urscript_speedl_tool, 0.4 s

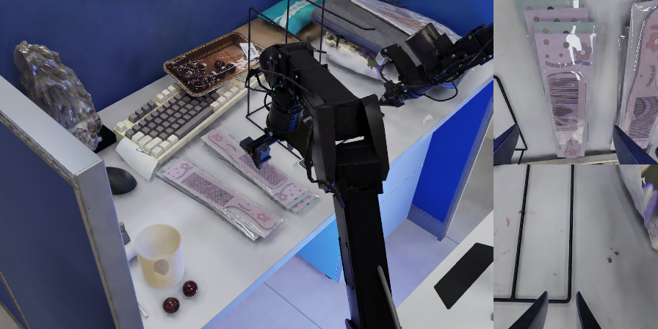R 323 801 1040, -47 79 39, 76 14 64, 27. L 56 755 807, -12 99 12, -75 -1 -66, 84. Camera 843, 0 70 72, 100 0 0

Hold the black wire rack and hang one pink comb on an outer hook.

speedl(in_tool([-0.003, 0.002, 0.047, 0.04, 0.00, 0.02]), a=5) # right
rq_move(179) # right
speedl(in_tool([-0.082, -0.010, 0.059, 0.01, 0.02, 0.01]), a=5) # left
rq_move(34) # left
